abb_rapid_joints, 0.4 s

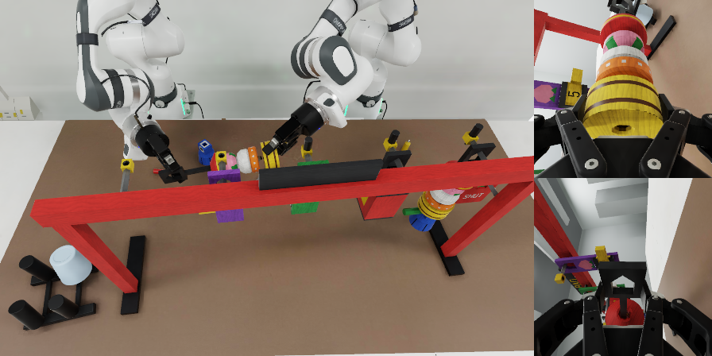R joints 5 -10 0 -153 143 118 -62, 558 -233 224, 80 60 4, -4 12 -99, 46. L joints -40 -2 -2 -125 -139 160 38, 528 -17 249, 58 -76 -30, -39 6 -92, 72. Camera 1047 -42 876, -58 3 -81, 3 100 2
T_ROB_R: MoveAbsJ [4.7,-9.6,0.2,-152.8,143.3,118.1,-61.5], vmax, fine, tool0;
T_ROB_R: g_MoveTo 46.3;
T_ROB_L: MoveAbsJ [-40.2,-2.2,-2.1,-125.5,-138.8,159.6,38.0], vmax, fine, tool0;
T_ROB_L: g_MoveTo 72.4;

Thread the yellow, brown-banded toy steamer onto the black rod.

T_ROB_R: g_MoveTo 6.7;
T_ROB_L: MoveAbsJ [-40.6,-1.2,-2.2,-124.3,-139.7,159.8,38.7], vmax, fine, tool0;
T_ROB_L: g_MoveTo 31.5;
